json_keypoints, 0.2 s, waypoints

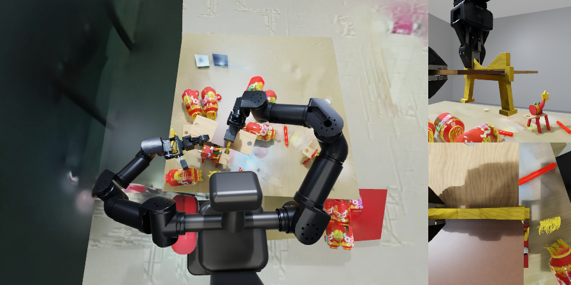R 436 -61 353, 0 0 -100, 38 92 0, 12. L 398 87 330, 26 -97 0, 0 0 -100, 6. Camera 32 51 1326, 32 0 -95, -3 -100 -1
{"right": {"points": [436.0, -61.4, 473.0, 429.8, -75.8, 353.0, 442.0, -46.1, 353.1]}, "left": {"points": [367.1, 202.9, 330.0, 398.4, 87.1, 316.9, 398.4, 87.1, 343.0]}}

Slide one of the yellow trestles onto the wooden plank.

{"right": {"points": [437.0, -58.5, 472.7, 432.7, -67.4, 352.7, 440.3, -48.9, 352.7]}, "left": {"points": [366.9, 202.9, 329.9, 398.3, 87.0, 319.9, 398.3, 87.0, 339.9]}}
